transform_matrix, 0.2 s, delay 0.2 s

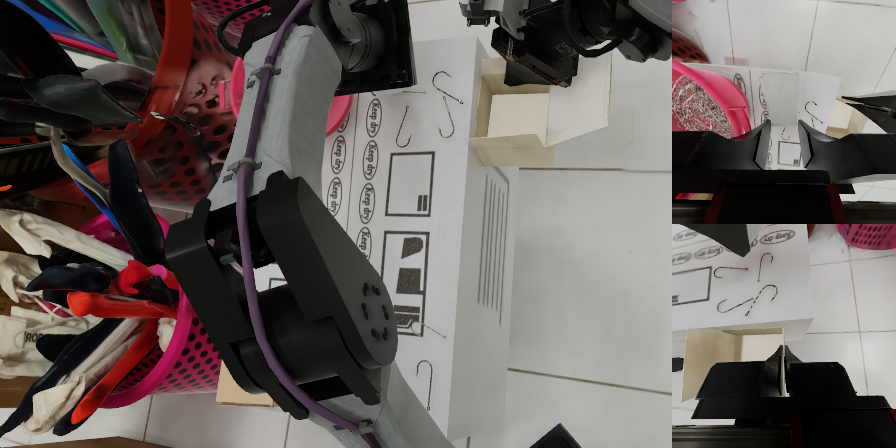R 366 -105 -28, 59 62 -51, 67 -73 -12, 2. L 436 -4 52, 36 -24 -90, -67 -74 -7, 42. Camera 0 5 697, 46 20 -86, -55 -70 -46
right matrix: 0.448 0.672 0.589 0.366 0.277 -0.731 0.623 -0.105 0.850 -0.116 -0.514 -0.028; gripper: 0.002
left matrix: 0.652 -0.665 0.365 0.436 -0.626 -0.743 -0.236 -0.004 0.428 -0.074 -0.901 0.052; gripper: 0.042

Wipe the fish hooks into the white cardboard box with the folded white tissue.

right matrix: 0.439 0.677 0.590 0.366 0.277 -0.727 0.629 -0.104 0.855 -0.113 -0.507 -0.026; gripper: 0.000
left matrix: 0.647 -0.669 0.365 0.451 -0.608 -0.742 -0.282 -0.034 0.460 -0.040 -0.887 0.059; gripper: 0.000
